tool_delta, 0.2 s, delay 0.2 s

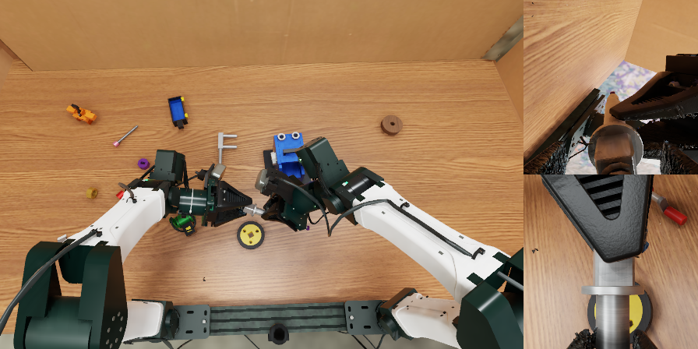R 17 647 164, -71 69 -9, 19 32 93, 16. L -35 647 176, 96 28 -1, 27 -93 26, 43. Camera 785, 1 93 37, 100 -1 0

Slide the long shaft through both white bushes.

R500500500500500500484 L498500503500499498501
